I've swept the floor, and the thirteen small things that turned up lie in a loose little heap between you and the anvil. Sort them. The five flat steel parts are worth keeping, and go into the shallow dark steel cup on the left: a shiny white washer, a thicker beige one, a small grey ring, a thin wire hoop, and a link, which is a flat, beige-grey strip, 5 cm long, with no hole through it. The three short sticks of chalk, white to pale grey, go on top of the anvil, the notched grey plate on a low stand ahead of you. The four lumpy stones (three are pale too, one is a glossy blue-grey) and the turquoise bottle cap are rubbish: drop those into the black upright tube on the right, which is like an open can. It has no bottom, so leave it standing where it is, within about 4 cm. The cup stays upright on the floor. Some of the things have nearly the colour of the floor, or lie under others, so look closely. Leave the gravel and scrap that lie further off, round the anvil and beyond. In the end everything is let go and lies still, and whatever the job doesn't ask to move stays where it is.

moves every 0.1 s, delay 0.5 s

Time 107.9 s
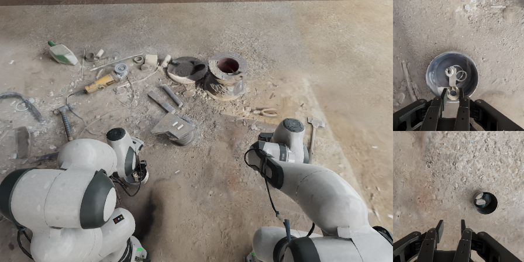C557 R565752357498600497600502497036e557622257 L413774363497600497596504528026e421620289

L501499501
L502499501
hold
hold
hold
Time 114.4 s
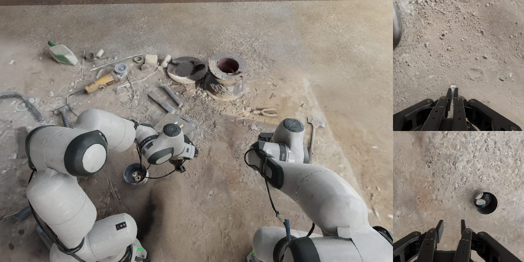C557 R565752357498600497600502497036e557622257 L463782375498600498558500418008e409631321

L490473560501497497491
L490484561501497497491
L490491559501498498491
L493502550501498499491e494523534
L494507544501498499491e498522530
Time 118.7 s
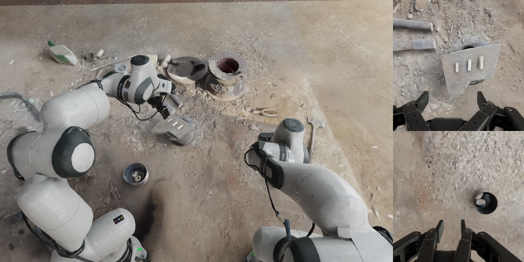C557 R565752357498600497600502497036e557622257 L443738428506600505566500425089e402630319

hold
hold
hold
hold
hold
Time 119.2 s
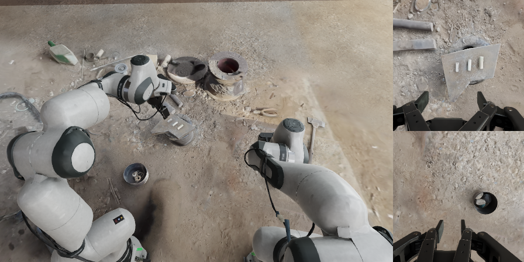C557 R565752357498600497600502497036e557622257 L443738428506600505566500425089e402630319

done
